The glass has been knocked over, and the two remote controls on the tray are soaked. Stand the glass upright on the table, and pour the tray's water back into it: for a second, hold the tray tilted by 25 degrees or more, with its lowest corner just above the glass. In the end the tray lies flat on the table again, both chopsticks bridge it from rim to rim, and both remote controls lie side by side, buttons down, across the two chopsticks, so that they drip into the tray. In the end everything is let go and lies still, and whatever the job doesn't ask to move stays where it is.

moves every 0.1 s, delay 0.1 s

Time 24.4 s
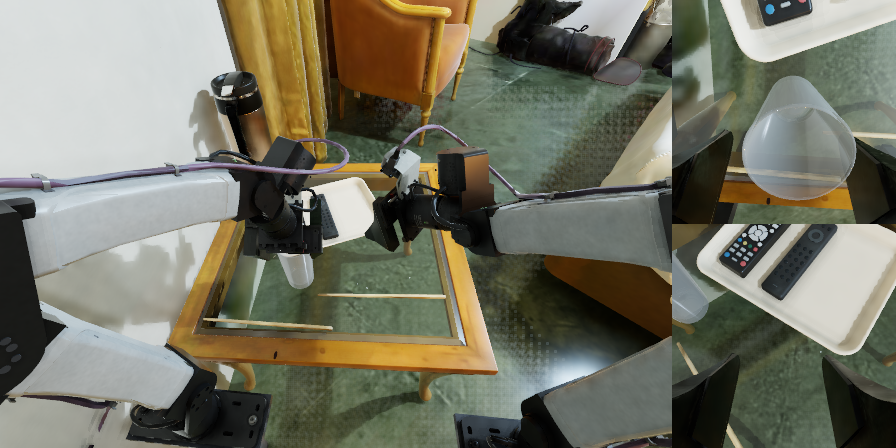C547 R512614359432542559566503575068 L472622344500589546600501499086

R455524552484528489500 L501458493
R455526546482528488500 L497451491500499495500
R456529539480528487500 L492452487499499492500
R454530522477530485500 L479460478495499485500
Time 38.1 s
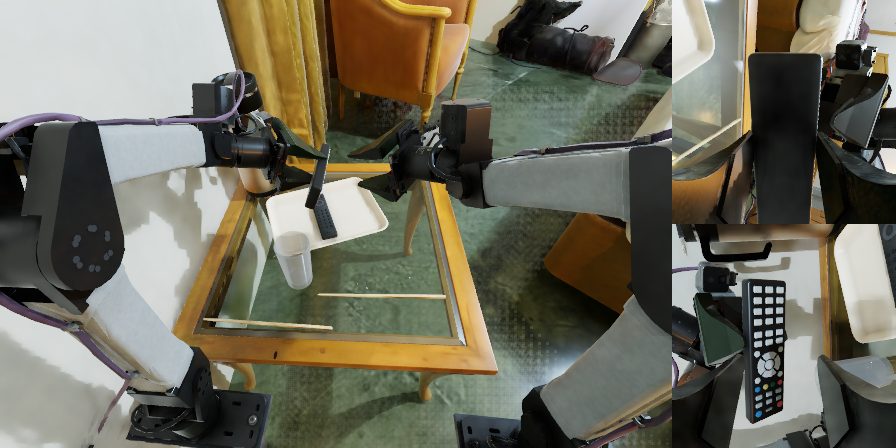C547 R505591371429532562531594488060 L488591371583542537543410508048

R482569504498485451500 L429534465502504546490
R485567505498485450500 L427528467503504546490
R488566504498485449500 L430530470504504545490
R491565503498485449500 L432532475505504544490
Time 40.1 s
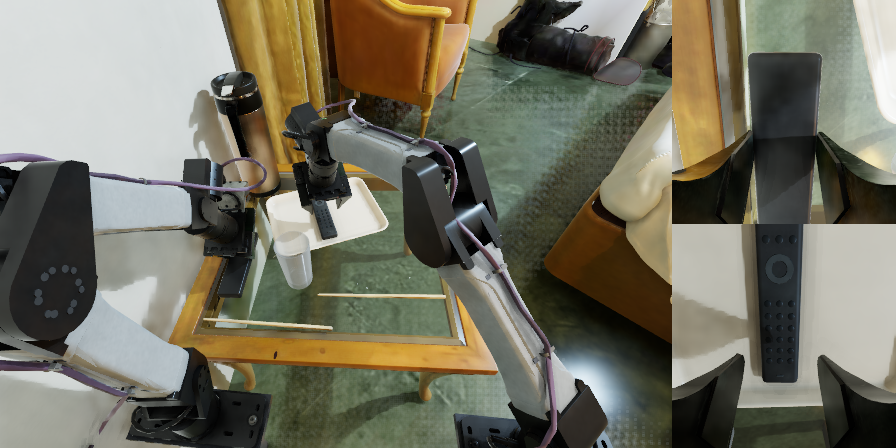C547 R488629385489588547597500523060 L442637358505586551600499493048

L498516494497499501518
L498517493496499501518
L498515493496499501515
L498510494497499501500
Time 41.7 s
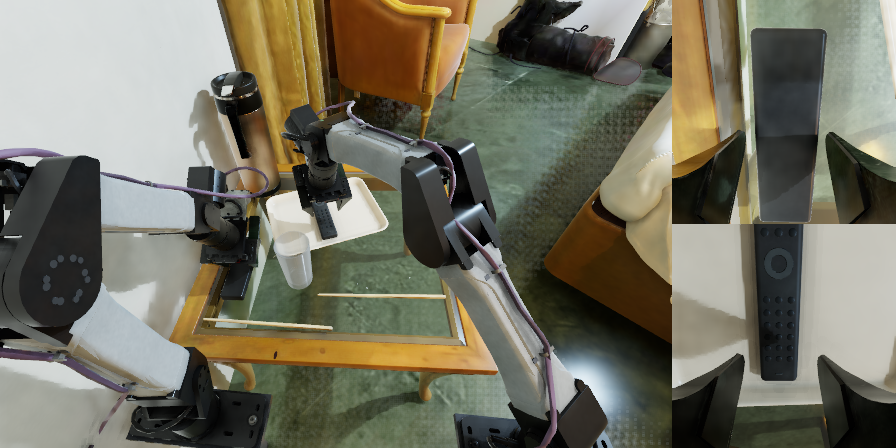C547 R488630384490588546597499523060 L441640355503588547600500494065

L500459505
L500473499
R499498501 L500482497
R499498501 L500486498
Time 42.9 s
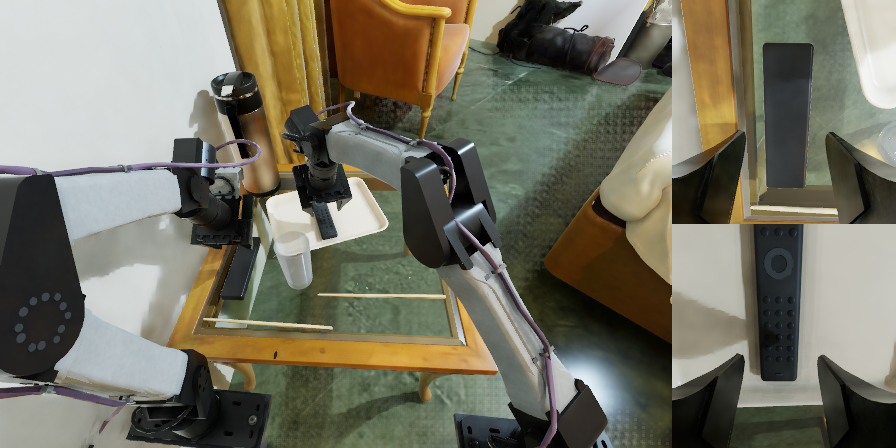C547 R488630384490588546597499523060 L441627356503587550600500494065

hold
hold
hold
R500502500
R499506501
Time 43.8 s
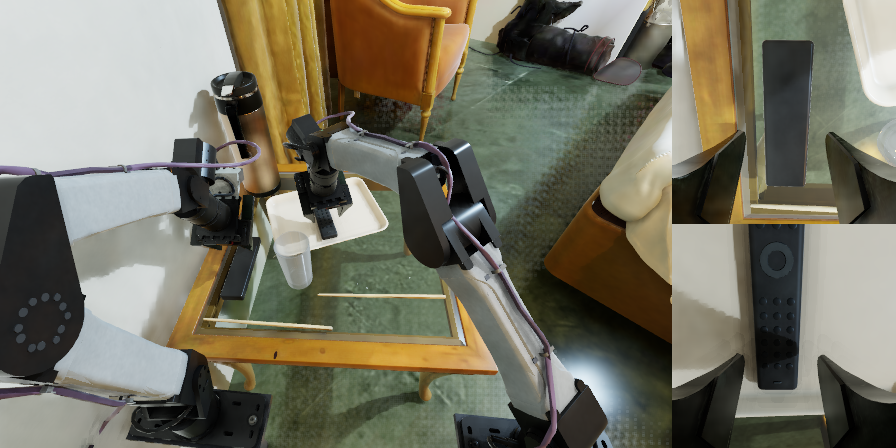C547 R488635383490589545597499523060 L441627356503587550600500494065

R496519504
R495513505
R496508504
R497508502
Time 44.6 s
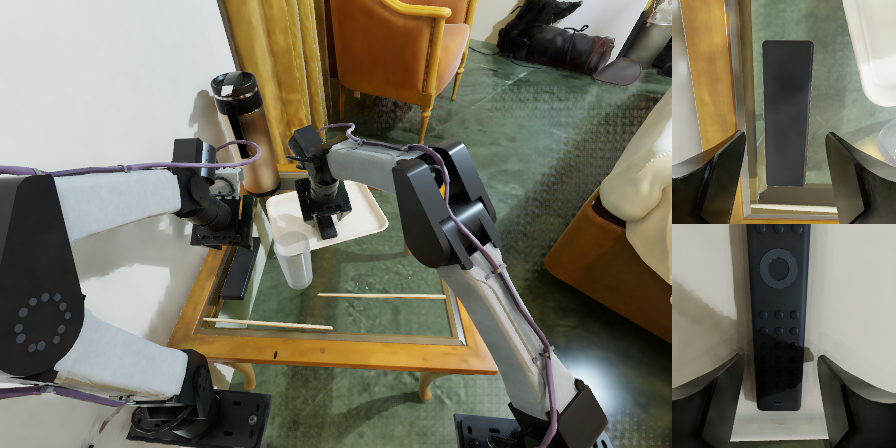C547 R487640385489587547597500523060 L441627356503587550600500494065

R500508499499500499462
R500508499499500499462
R500508499499500499477
R500508499499500499483
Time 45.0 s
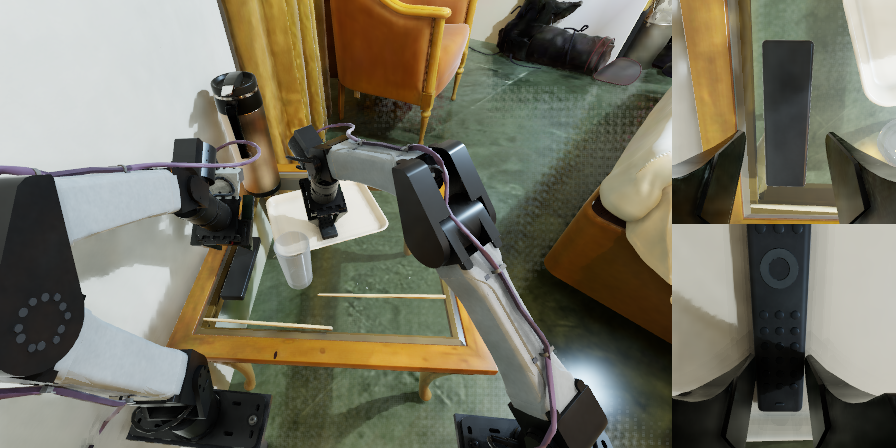C547 R487640385489587548597500523040 L441627356503587550600500494065

R500507499499500499483
R500507499499500499483
R500502498
R500498498
R501484498
R501471498
R503454494 L502496504499500498500
R505440491 L503492506499500496500
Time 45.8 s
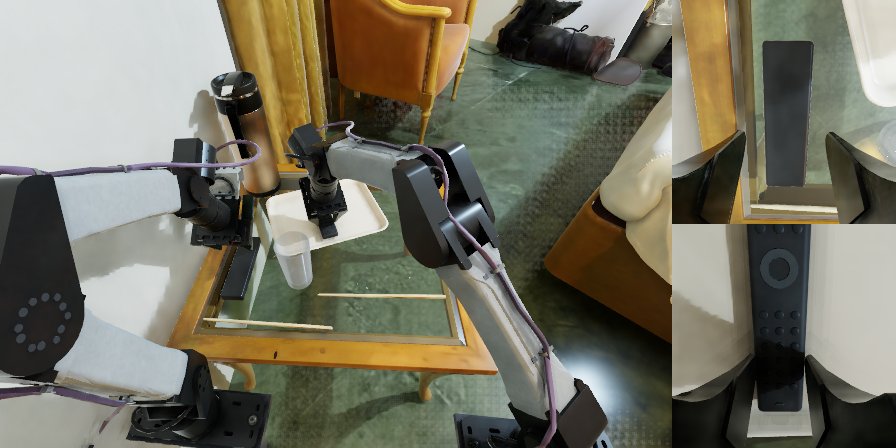C547 R487638385489588547597499523040 L441627356503587550600500494065

R511436484499501502490 L511480511496500488500
R515431477499502505490 L519474509492499481500
R517427474499505515490 L536467505488499471500
R518424474500507524490 L548465498485499463500
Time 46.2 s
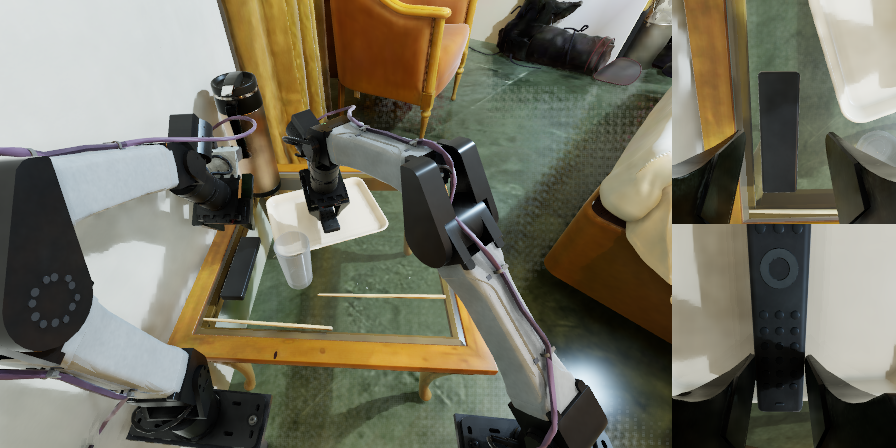C547 R490630381491590543597499523040 L444618365510585552599493493065

R515430479499511534490 L562467489481499457500
R512437490500514542490 L571469484479499453500
R507443494500515547490 L574470482477499451500
R502444493500514549490 L575469484478500450500
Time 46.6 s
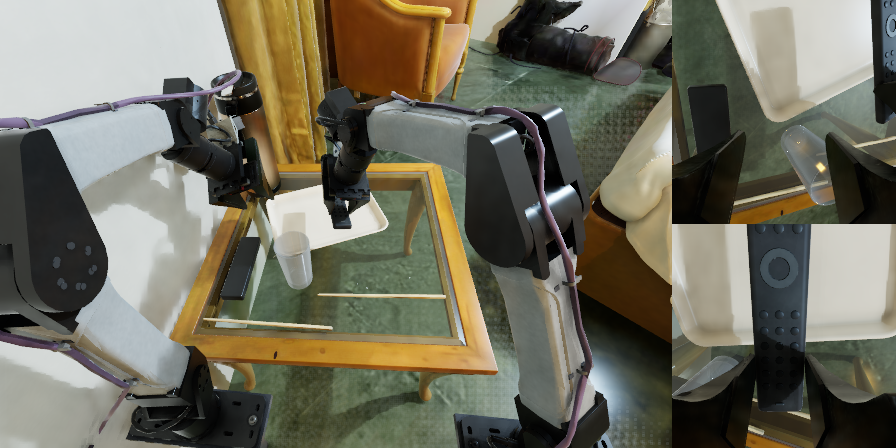C547 R498619372475588540597523509040 L459606369539580546591458496065

R497439493501513551490 L570470491479500449500
R494433494503512552490 L564472497480500449500
R496429494504512553490 L555475507482500449500
R497427494505512553490 L549479511483500449500
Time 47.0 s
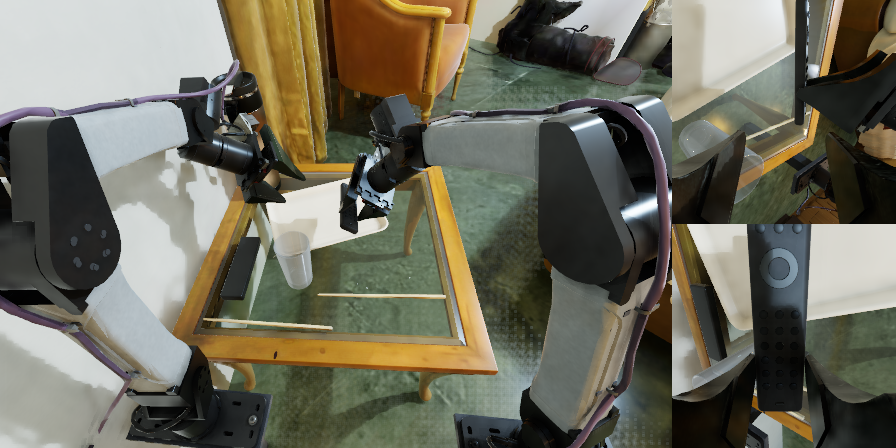C547 R503615367450576542580559488040 L478598369570562536564424507065

R499426494505512553490 L547485509484501451500
R500425494506512552490 L545485508485502453500
R502423493507511551490 L542482505490503462500
R504422493508511550490 L537479502494504469500
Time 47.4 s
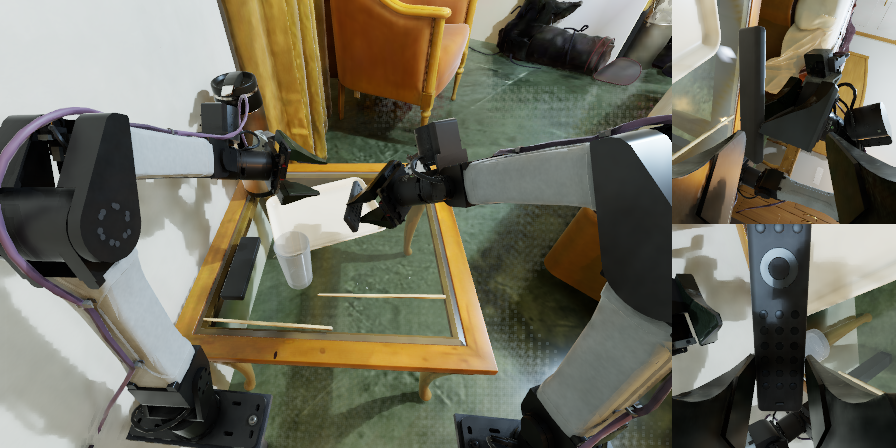C547 R505610363433553551544584470040 L491597374589533533526406523065

R504423494509508543490 L527479497497504479500
R504425496511506537490 L518485493498504487500
R503430498513503527490 L508492492498503492500
R502438497514501519490 L503501491497503495500
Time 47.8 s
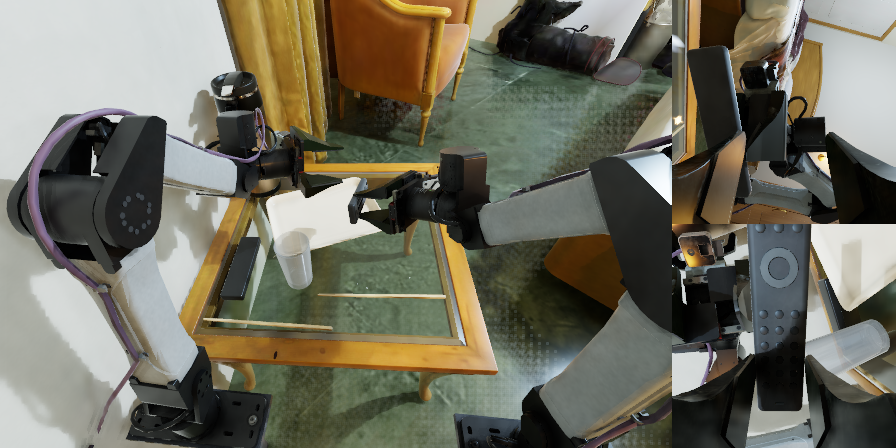C547 R507603361426531560508592463040 L500590376594515532508403523065

R502447496514499512490 L500507490496503497500
R502454495513498508490 L500510490495503499500
R503460494512498506490 L500512489495503499500
R503463494511497505490 L500512489494503499500
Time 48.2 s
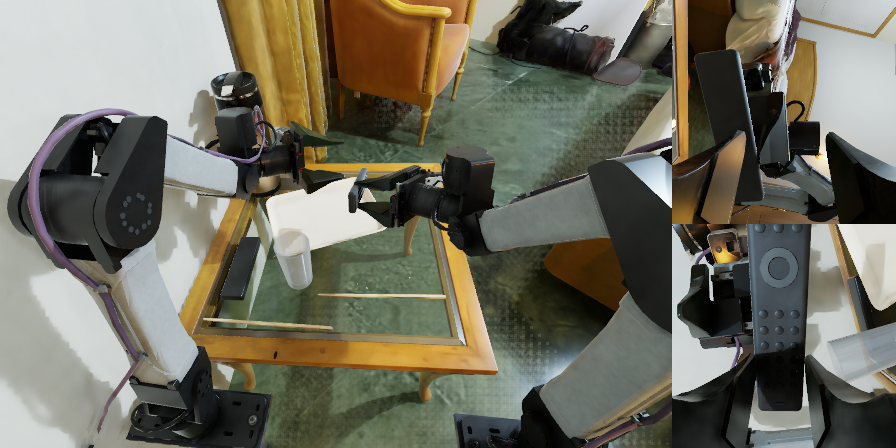C547 R506597362425522563499594466040 L500589376594512532505403522065

R502467495510498504490 L500510491495503499500
R501478496507498502490 L500506494497503499500
R500490498503499501490 L500503497
L500502498
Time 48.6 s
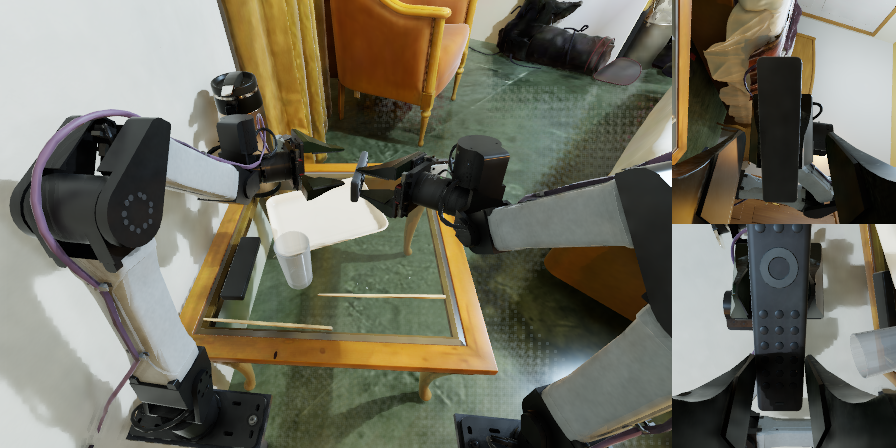C547 R507588361423513563495597475040 L500591374595513529505404526065

R500501502
R501501502
R500501502
R500501502
R500501502
R500501502
R500501502
R500501502
hold
L503500500
L506500499
L513499497501499500500
L520499496
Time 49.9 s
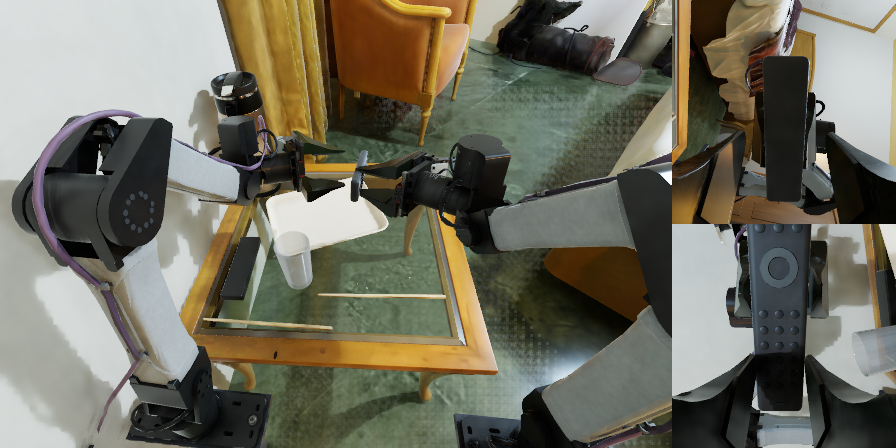C547 R507588360423513563495597475040 L501591373595513528505404526065

L523498497
L521497500502496500500
L513497503502495500500
L507497505501495500500
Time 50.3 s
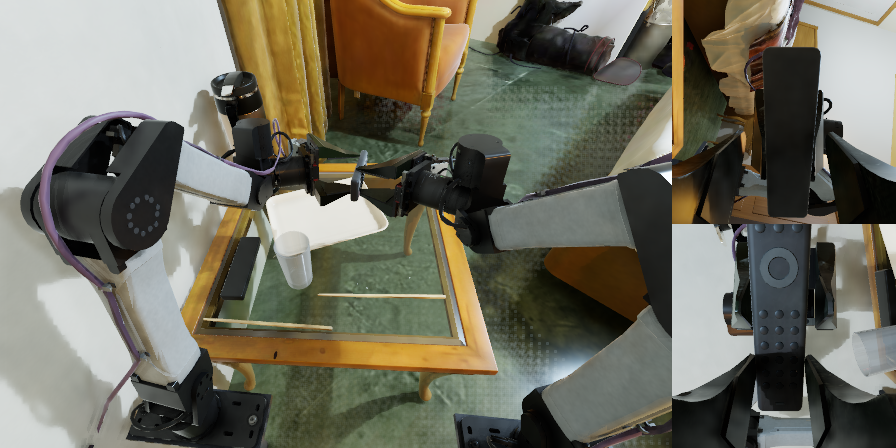C547 R507588361423513563495597475040 L508592370596513525506404526065

L503496507501495500500
L501496506501496500500
L501496505502497500500
L502496504502497500500
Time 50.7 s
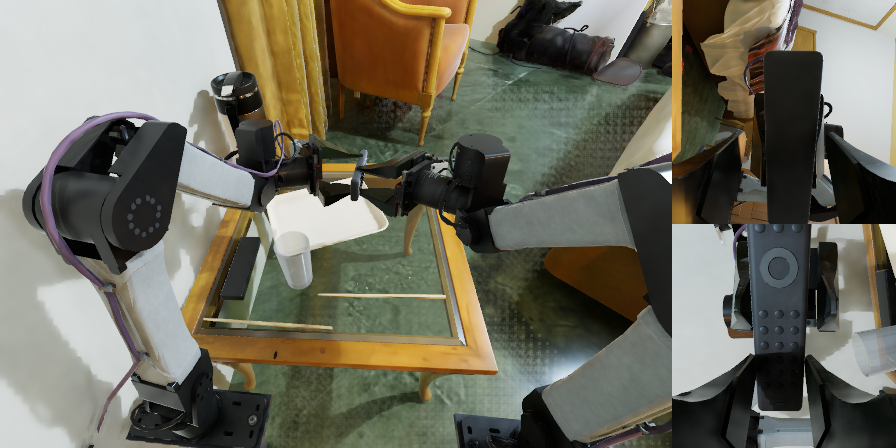C547 R507588361423513563495597475040 L509592370595513527505404527065

L501496504502497500500
L501497504
L501497502501499500460
L500497501501499500460
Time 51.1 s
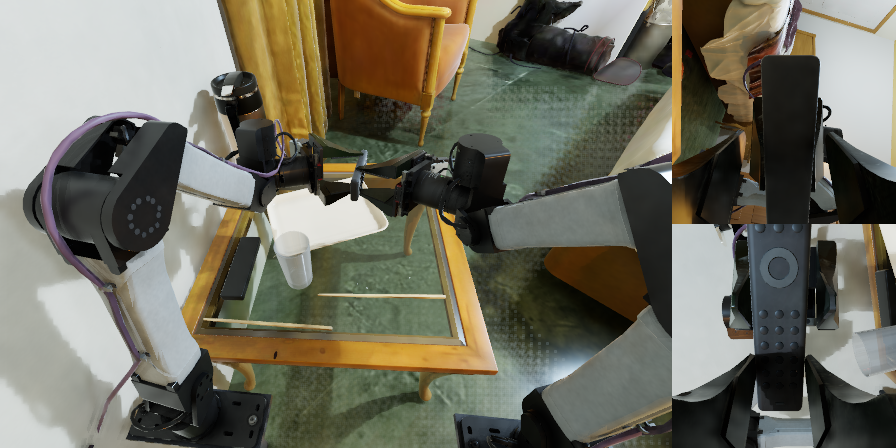C547 R507588361423513563495597475040 L509592371595513529505404526057

L500497500501500500472
L500498500500500501483
L500498500500500501483
L500498500500500501483
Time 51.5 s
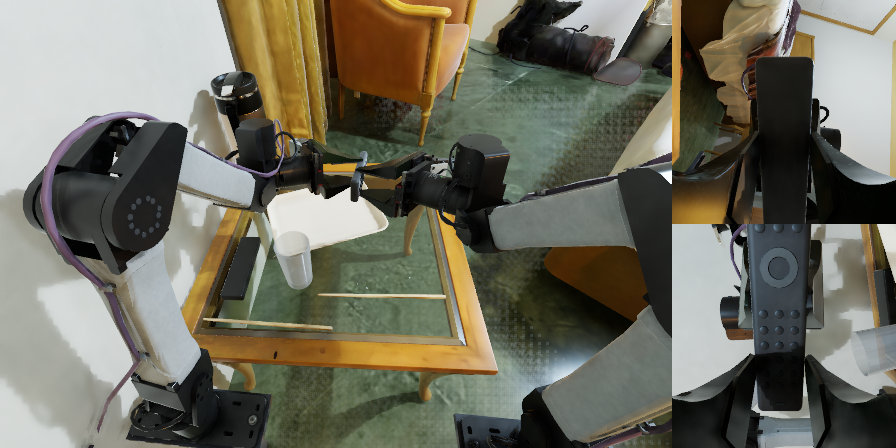C547 R507588361423514562496596474040 L509592371595512529504404526040

R500500500501500500525
R500499500501500500525
R500499500501500500520 L501498500
L500495500
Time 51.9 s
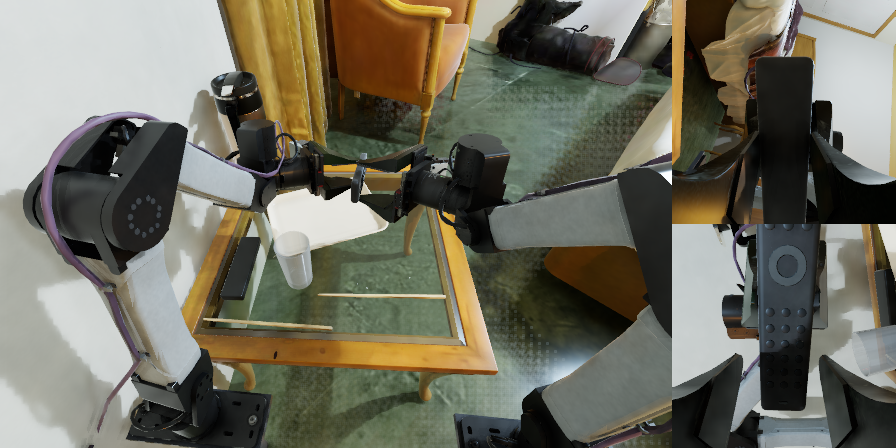C547 R507588361423513562495597474063 L509593372594514530506404528040

L500493500503501499490
L500492500503501499490
L500492500503501499490
R504502499 L497492501503501499490
R508502499 L495492501503501499490
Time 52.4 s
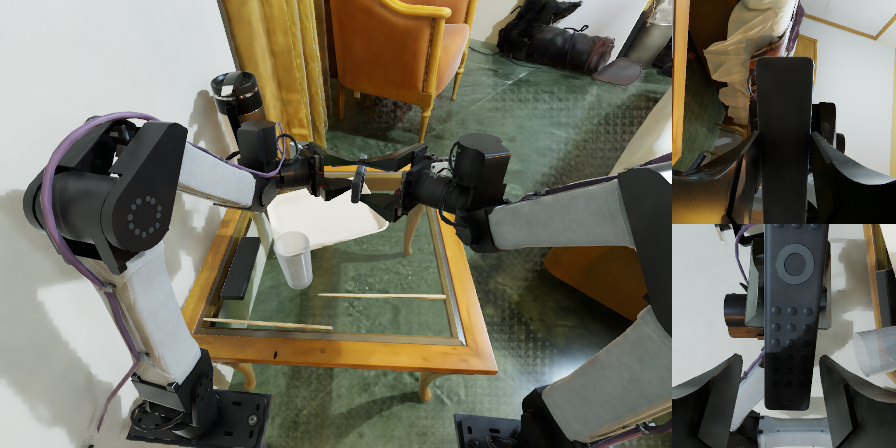C547 R507588361423513563495597475064 L509593372594515530506404528040

R521502500 L491494502
R533502501 L489496501
R539508506501497496500 L488498501503503501490
R539514510502493493500 L490499500505505503490
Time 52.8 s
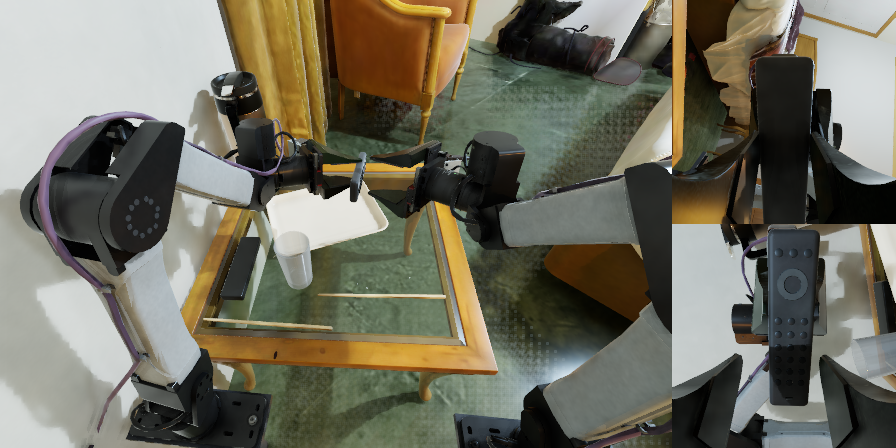C547 R515588364426512566494597475064 L508592372594514530506404526040

R524529520505487485469 L495502497511511508490
R511544528506483479469 L499506494516515513490
R497560533507479472482 L500511492521520518490
R491569534508478467500 L500519489523523522490
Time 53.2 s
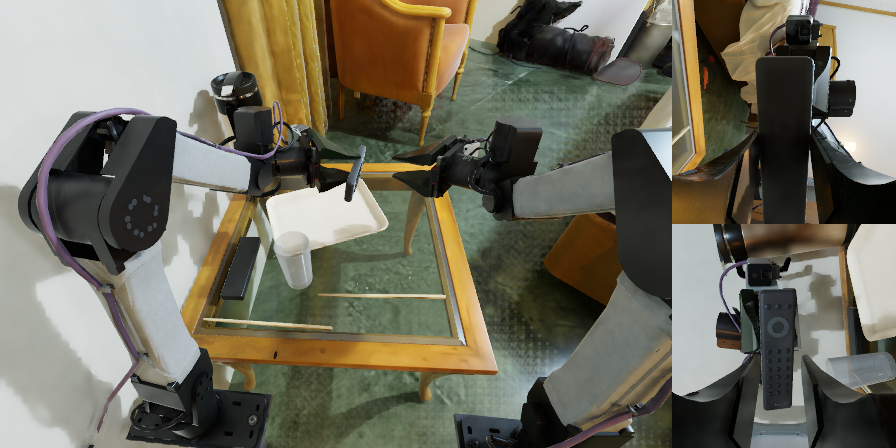C547 R525592376424517563509598484033 L508590373595518525516402510040

R489574535510477465500 L501526485523525524490
R488578533509477463500 L502536482521526526490
R486578528508478464500 L503546478517526527490
R487577524506480465500 L502552478516525529490
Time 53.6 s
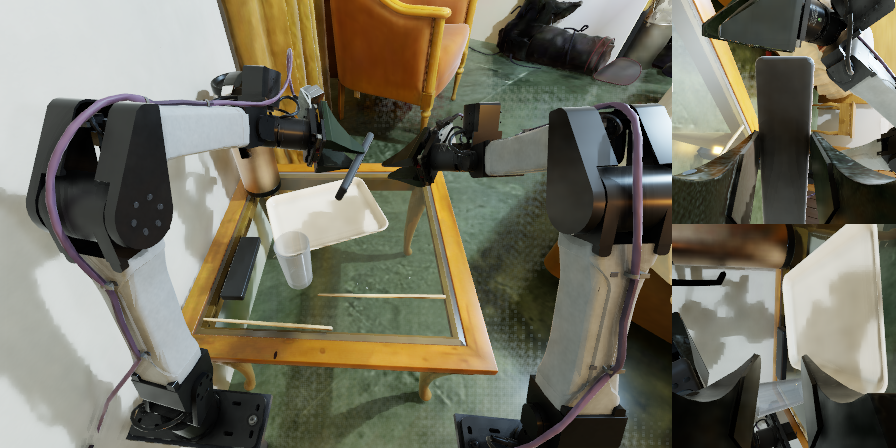C547 R524609395423534554542591503033 L509587374594532514535411471040

R492567513503483470500 L501555476517524530490
R496556505501487476500 L501556475519524530490
R499542493497491484500 L503562470520524530490
R499530487495493490500 L504567468520523529490
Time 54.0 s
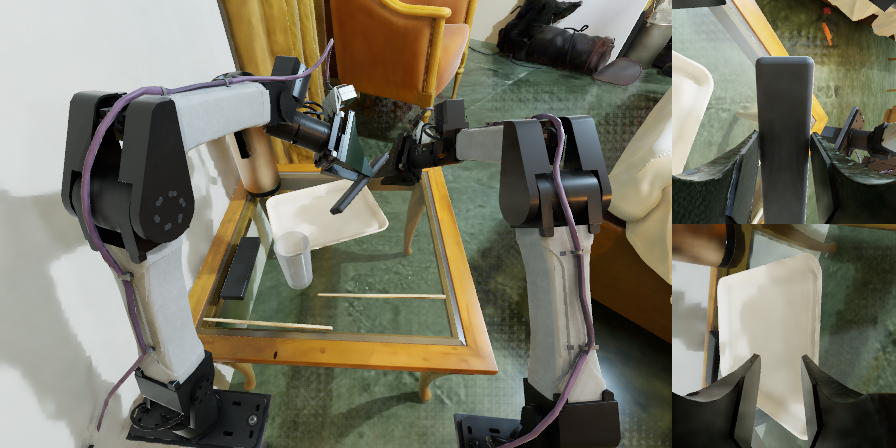C547 R522624405427549548563575519033 L512596368585553505545434440040

R498522485494495494500 L504570467521523529490
R496518486494496496500 L502573465522522530490
R496517487493497497500 L502566468525521528490
R495516487493497498500 L503557474528521526490
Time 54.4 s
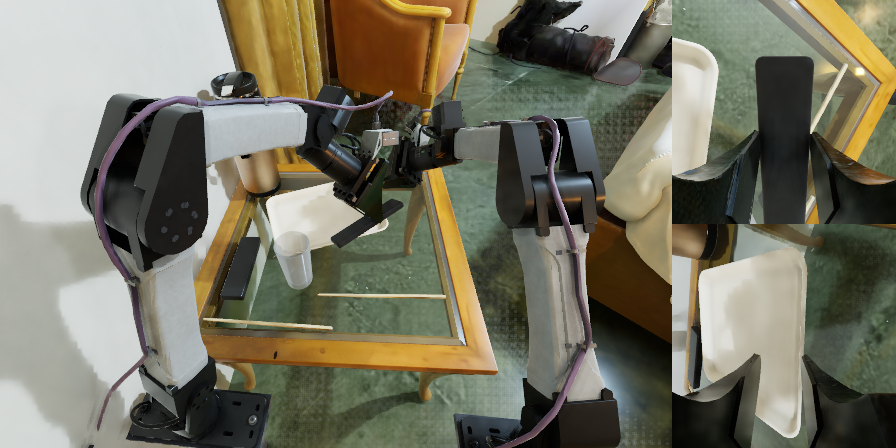C547 R523626404429553546567571521033 L516615356567574500541462417040

R495514488494497498500 L503547484527518520490
R496511491495498499500 L502544491524514517490
R498506495 L497537499517508512490
R500502498 L495531503512504508490
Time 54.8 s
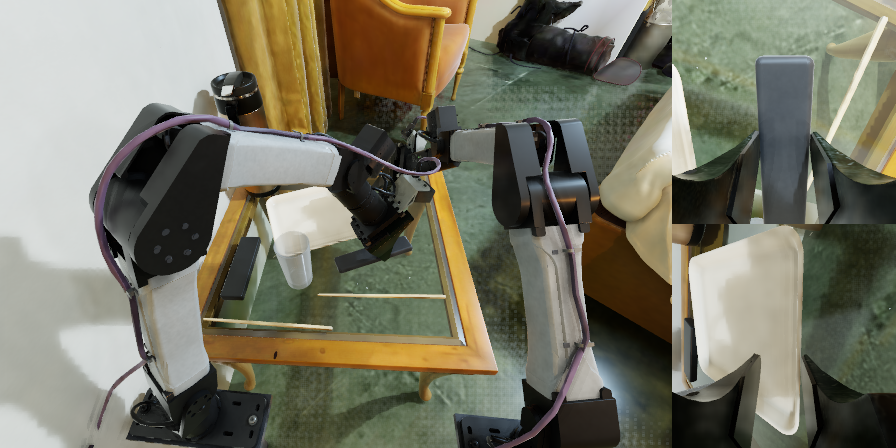C547 R521630401429556542567571519033 L519628347552585506527491404040

L494524506507501505490
R501498502 L494523503503500504490
R501498502 L494525499500500503490
R501498502 L494530496498500503490
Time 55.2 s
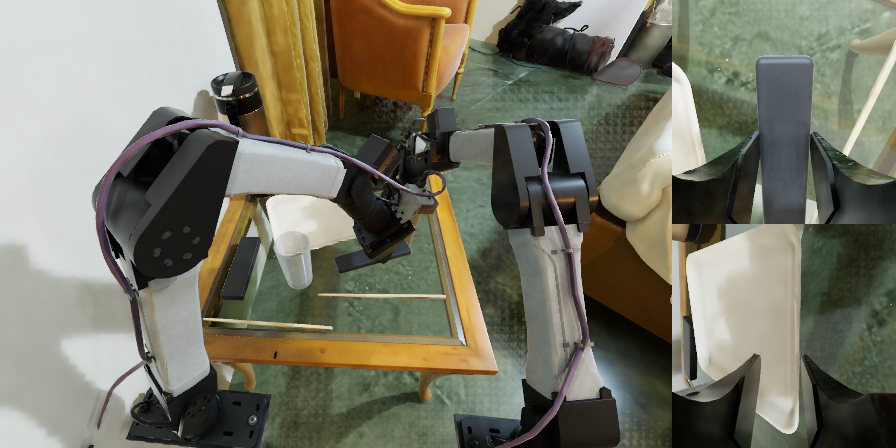C547 R521631401429557541568571518033 L519631350550585514525501403040

L493534495497500504490
L493536495497500504490
L493535494497500504490
L491535493496500505490
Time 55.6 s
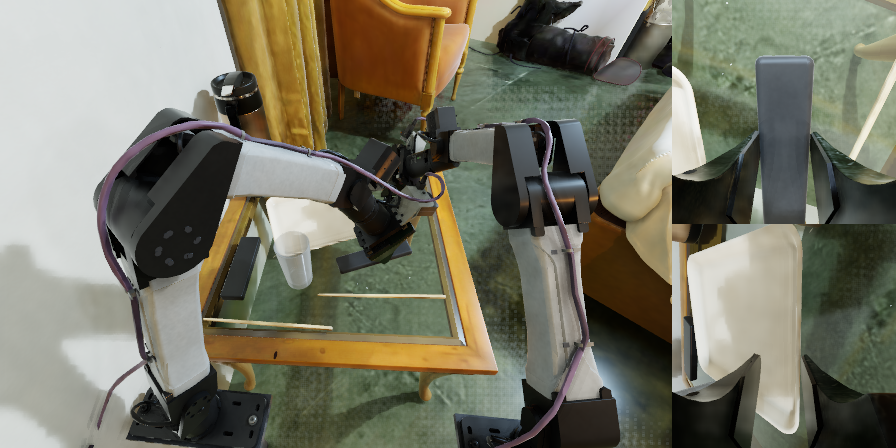C547 R521630401429557541568571518033 L520633350552584515524503403040

L491531493496499505490
L492528494496499505490
L492528493495499505519
L491528492495500505519
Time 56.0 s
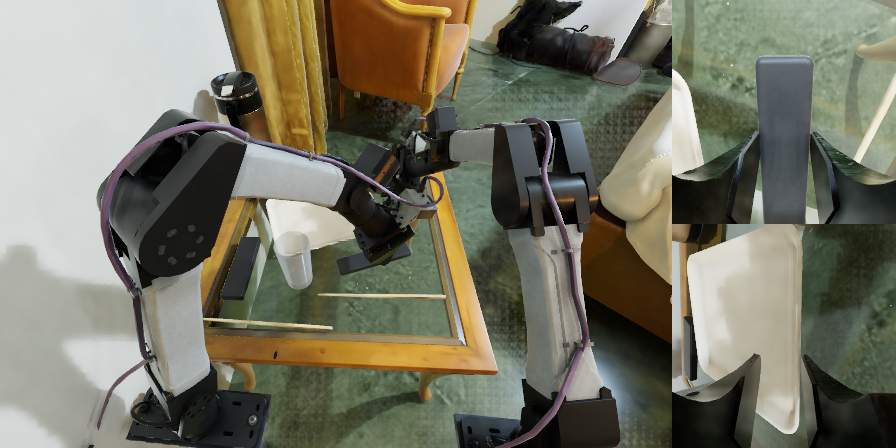C547 R521630401429557541568571518033 L520634351552584516524503403040

L491528492495500505515
L491525491495500505500
L493516494497500504500
L497505498
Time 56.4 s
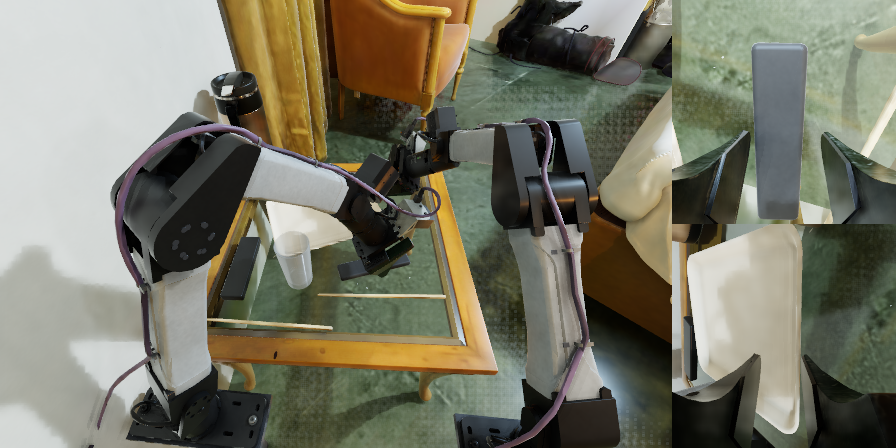C547 R521630401429557541568571518033 L518640349549586513524500403057

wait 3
L500498499
L500491499
L500484499
L500472499
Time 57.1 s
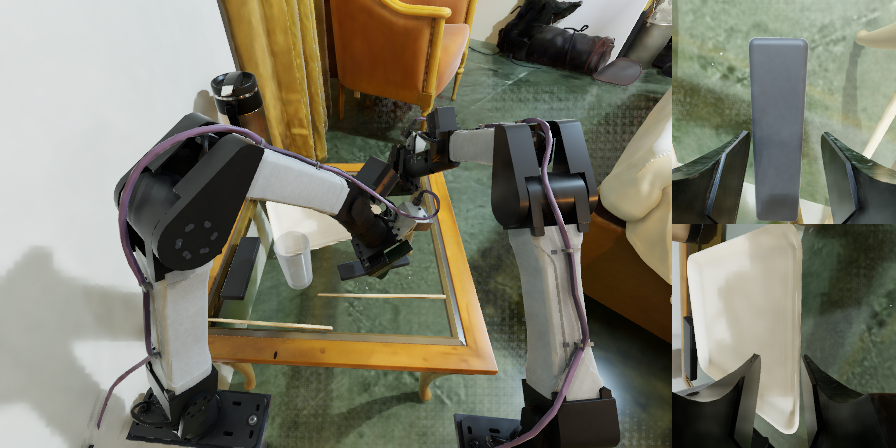C547 R521630401429557541568571518033 L518641349548587513525501403057

L500460500
L503453502
L504450503502500497500
L503459502502500497500
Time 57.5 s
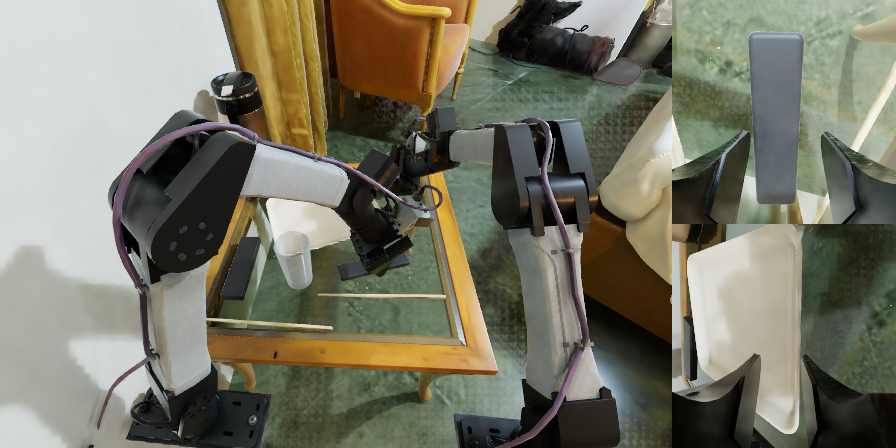C547 R521630401429557541568571518033 L517636348546588511525499403057

L501470500
L500478499
L501479500
L503478501
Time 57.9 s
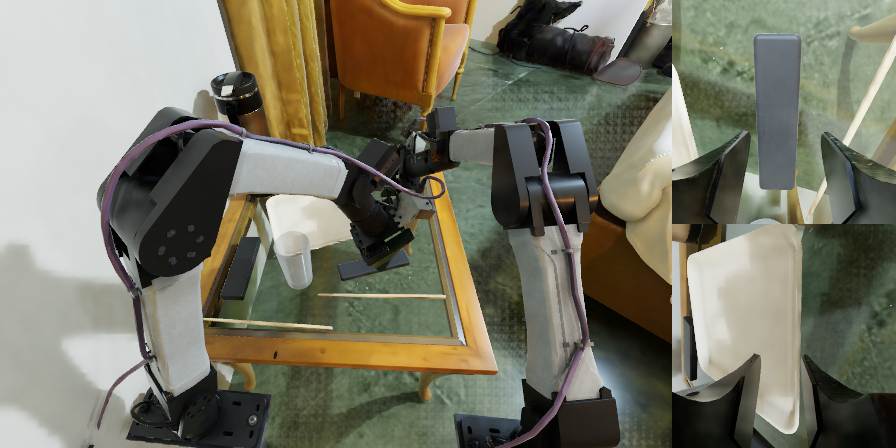C547 R521630401429557541568571518033 L517633348546588511525499403057

L503478502502500498500
L504480503502500497500
L503486502
L501495500
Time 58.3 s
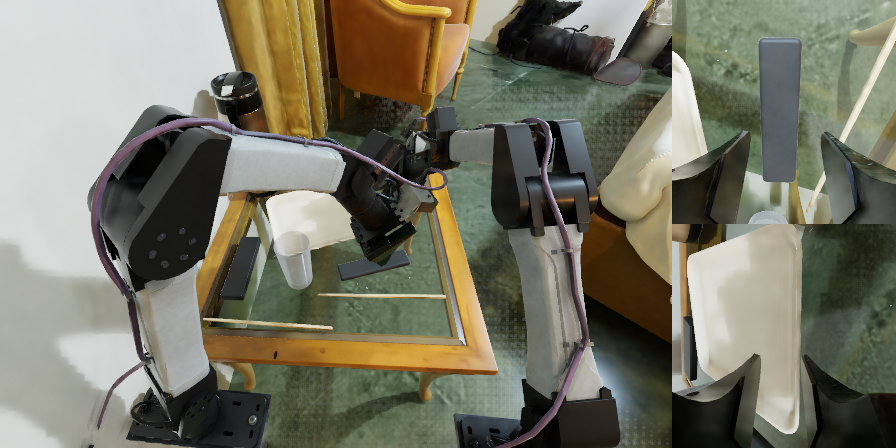C547 R521630401429557541568571518033 L518628349548587513525501403057

hold
L500502499
hold
L501502500
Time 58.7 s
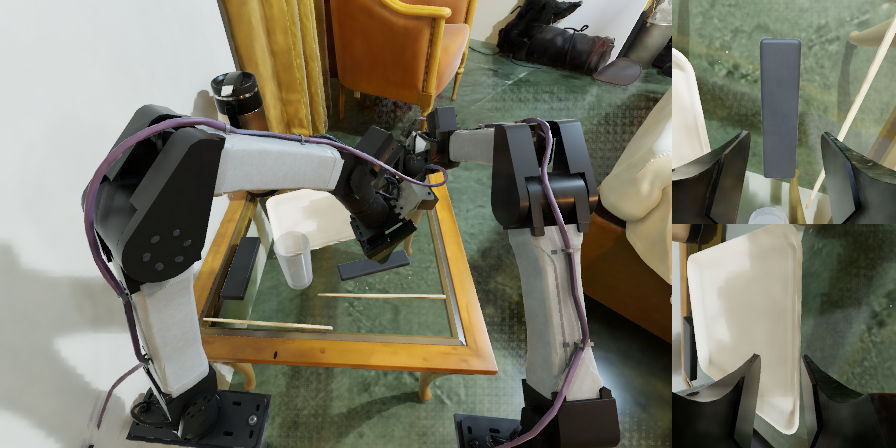C547 R521630401429557541568571519033 L517627348548587512524501403057

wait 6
R500503500 L497500495500501500500
R500506500 L493499491500502500500
R499514500 L481495476500506500500
R499521499 L470491461500509500500
R499524498 L458485446500513500466
R499526496 L454481439500515500466
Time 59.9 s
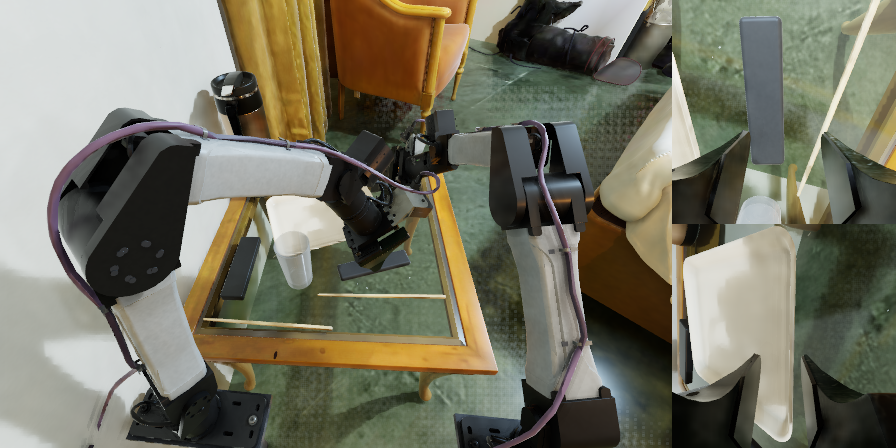C547 R521633403429556542567571520033 L512625342549587510520500402051

R499521494 L448488437499516502480
R498518492 L444496438498516503500
R495514491498499500483 L436510450497515504500
R492513490497499500483 L430520461497513505500
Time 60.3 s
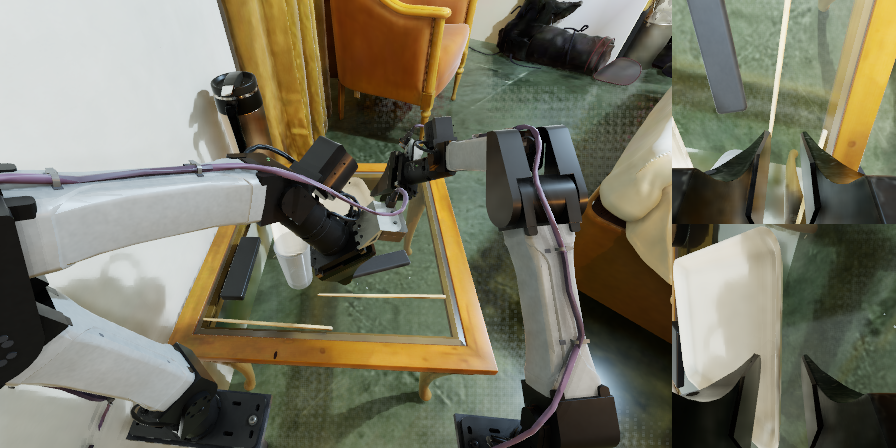C547 R521636403429555543567571521030 L498618326553585506506503400024

R491512490497500500489 L423531476496511505500
R491513489496500500500 L422537482496512504500
R493513489496500500500 L427538484496513503500
R495511490496500499500 L434535482497514502500
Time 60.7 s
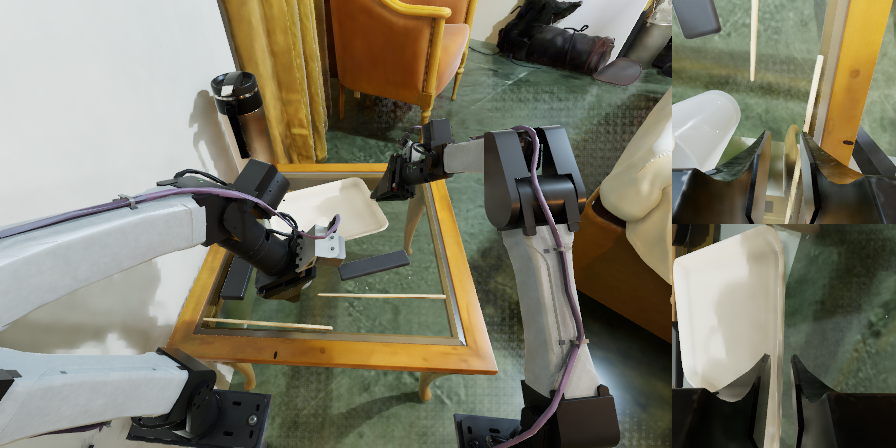C547 R519637403428555543567571521017 L474625323550586504503503400024

R497510491497500499500 L453527481498515501500
R497511491497500499500 L467521480497514500500
R497511491496500499500 L485516479495512499500
R498511491496500499500 L494513478494509499500
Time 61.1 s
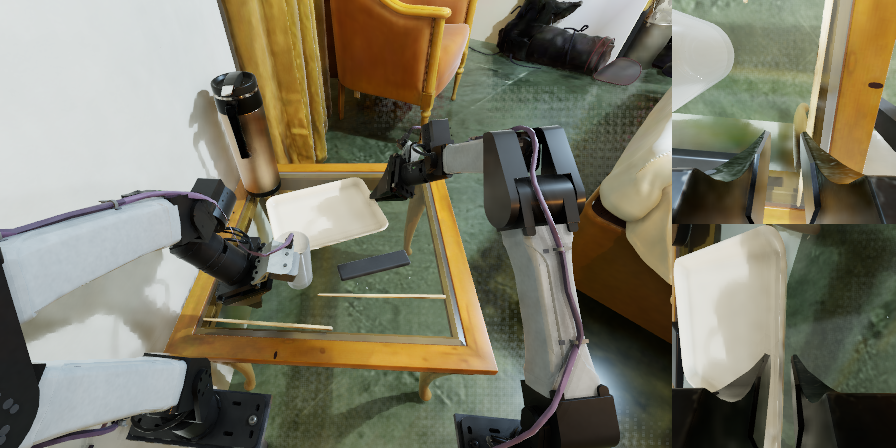C547 R519637403428555543567571522017 L458630324549587504496507400024

R498509492497500499500 L499511478493506499500
R499506494 L499510478492503499500
R500503497 L499510478491502499500
R501501499 L499510478491501500500
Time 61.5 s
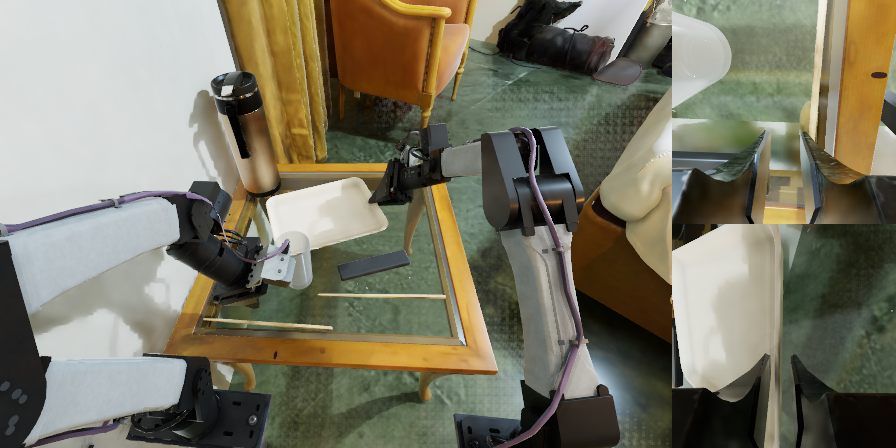C547 R518639401428555541567572520016 L458631324549587502490508401024

R501501499 L499508481492501500500
R501501498 L499504488495500500500
L499502494
R501501498 L499501497
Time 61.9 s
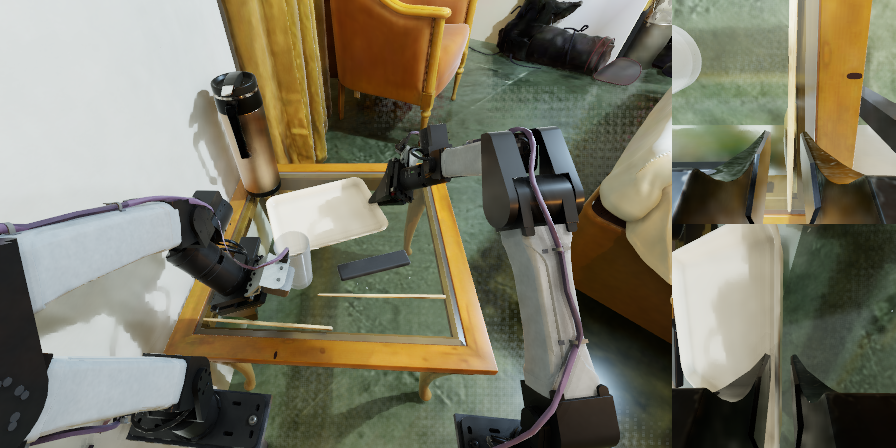C547 R518639401428555541566572520016 L457633319549587496489502401024

R501501498
R501501498
R501501498
hold
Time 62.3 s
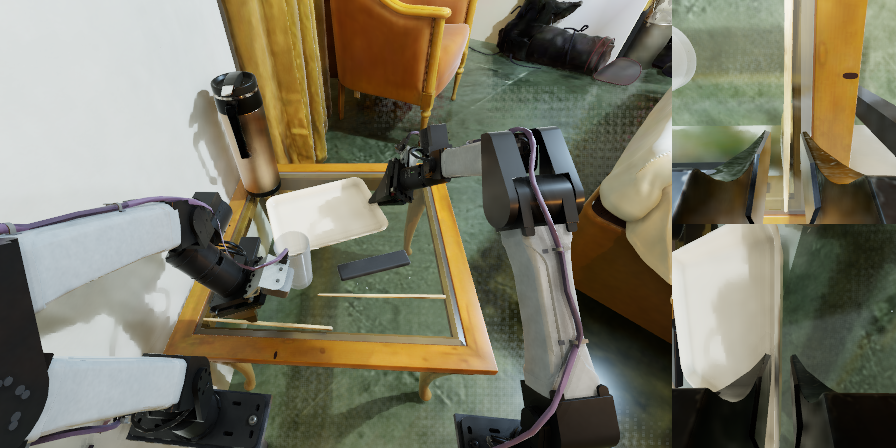C547 R518639401428555542566572520016 L457633319549587495489501401024

R500501498
R500501498499500499484
R500501498499500500484
R500500499499500500494
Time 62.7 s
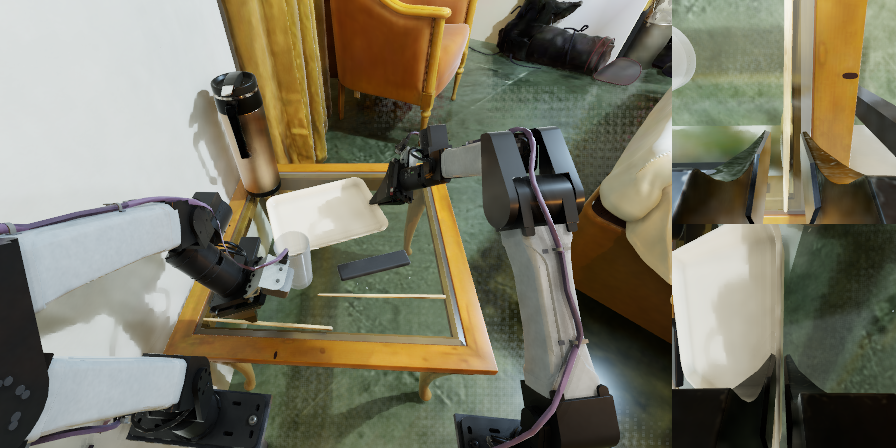C547 R518639401428555541566572520005 L457633319549587495489501401024

R502501500
R502501499
hold
R504498501
R506495503
R512487506
R517480509
R522470514
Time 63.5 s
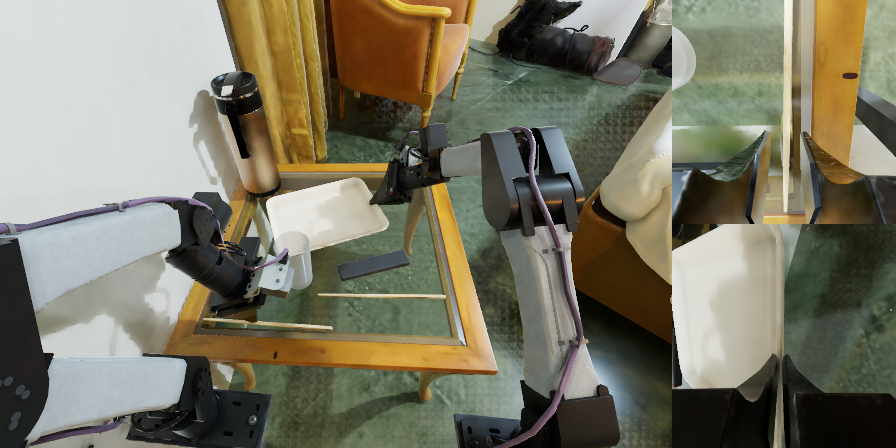C547 R518639400428557541568571520004 L457633319549587495489501401024

R528461519
R531453520503502503497
R529448516504502505497
R526443503504504507497
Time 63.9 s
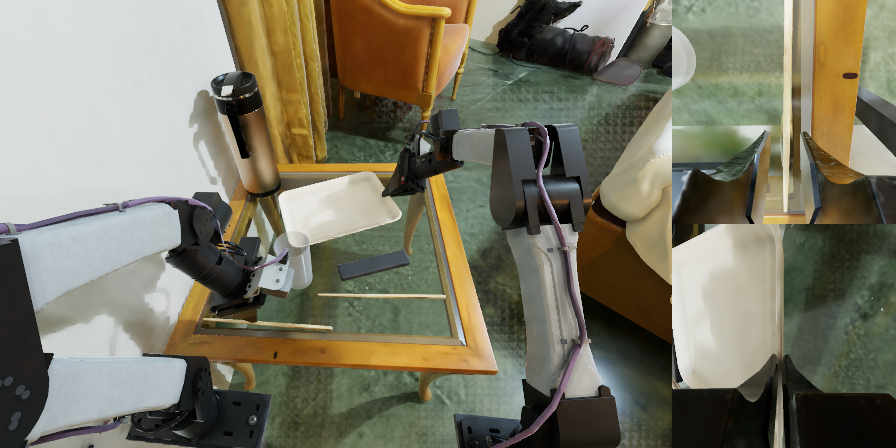C547 R527634403433562540572568515004 L457633319549587495489501401024

R524435494505507507497
R525422486508510508497
R526406484511512508497
R526397488514514509497
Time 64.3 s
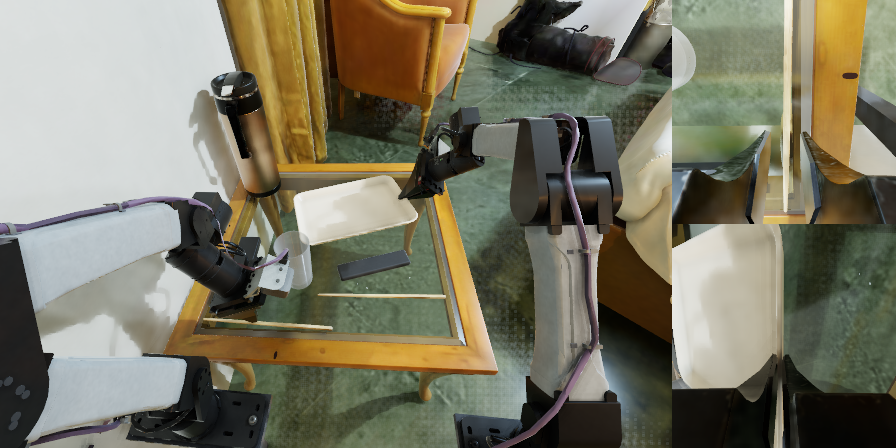C547 R537631395438568540575566503004 L457633319549587495489501401024

R527399491516515508497
R523415485514514508497
R520430479513512508497
R512447474512509508497
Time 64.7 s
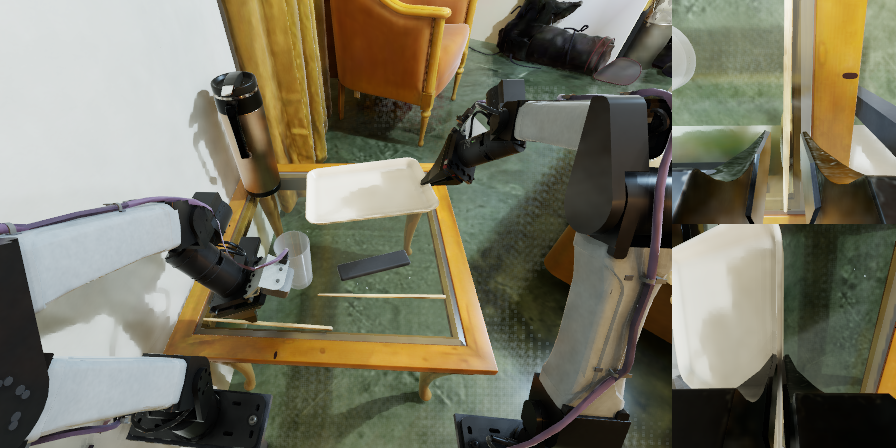C547 R546613386446566551575566494004 L457633319549587495489501401024

R507456473513506508497
R502459482514503507497
R501459492516502507497
R500456507517501507497
